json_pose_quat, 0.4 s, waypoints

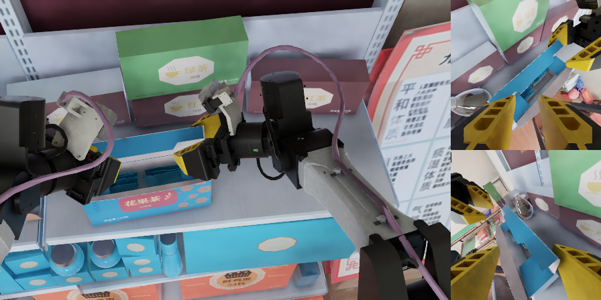R 433 -31 167, 27 89 -36, 83 -41 -39, 80. L 398 107 206, 53 -46 -71, -63 -77 3, 34. Camera 15 -4 856, 50 -11 -86, -14 -99 4
{"right": {"position": [0.433, -0.031, 0.167], "rotation": [0.427, -0.751, -0.337, -0.374], "gripper": 0.080}, "left": {"position": [0.398, 0.107, 0.206], "rotation": [0.140, 0.873, -0.306, 0.354], "gripper": 0.034}}

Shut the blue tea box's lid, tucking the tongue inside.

{"right": {"position": [0.418, -0.029, 0.167], "rotation": [0.384, -0.737, -0.396, -0.392]}, "left": {"position": [0.359, 0.149, 0.237], "rotation": [0.122, 0.883, -0.324, 0.318], "gripper": 0.094}}
